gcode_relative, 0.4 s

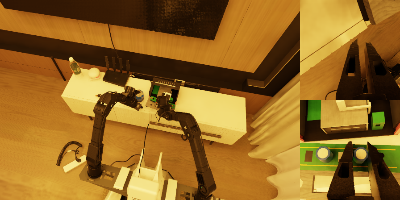R 500 3 105, 79 1 -61, -8 -99 -12, 15. L 436 163 72, 27 -55 -79, -49 -78 38, 6. Camera -202 -51 1320, 49 12 -86, 24 -97 1

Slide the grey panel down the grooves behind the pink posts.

T1 G91 G1 X-12.2 Y-5.4 Z16.6 A14.6 B0.4 C3.8 S0.0
T2 G91 G1 X-14.0 Y-11.0 Z9.8 A-10.8 B5.4 C4.3 S22.0
